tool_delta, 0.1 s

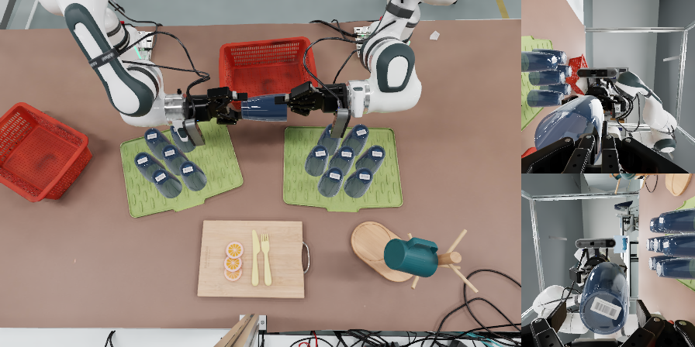R -53 739 481, 100 -3 2, 3 100 1, 89. L 27 709 475, -100 4 -1, -4 -100 0, 7. Camera 1040, -3 93 35, 100 3 0

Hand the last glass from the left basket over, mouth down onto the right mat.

R505505519498501499499 L500500500500500500493
